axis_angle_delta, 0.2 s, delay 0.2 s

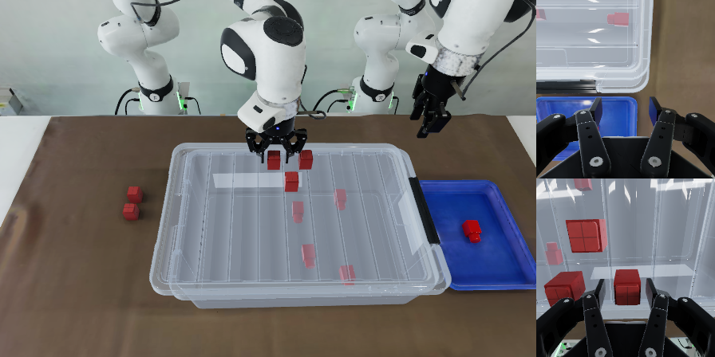R 502 3 210, 0 0 -100, -3 -100 0, 56. L 482 335 304, 0 0 -100, -100 0 0, 56. Camera 1062 -44 886, -59 4 -80, 2 100 3

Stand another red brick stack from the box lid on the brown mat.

right position: -0.1 -0.3 -1.3; rotation: 0.47 -0.44 -0.76 0.2; gripper: 5.6
left position: 0.0 0.0 0.0; gripper: 5.6
